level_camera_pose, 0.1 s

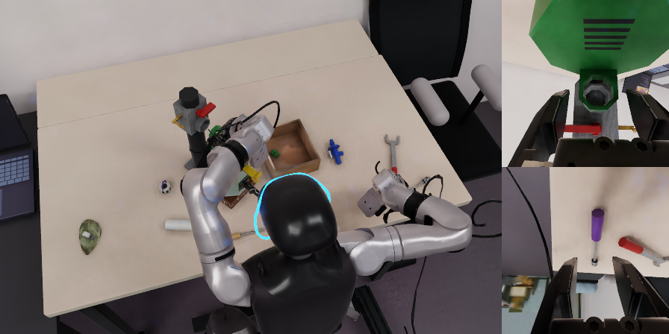R 389 1002 539, 44 86 27, -51 0 86, 32. L -74 838 611, -54 71 45, -64 0 -77, 57. Camera 1067, 0 85 53, 100 0 0
R597750385544586527449500586032 L481709403446571545436500423057

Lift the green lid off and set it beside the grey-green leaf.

R597750385544586527449500586034 L480711404446571545436500423058
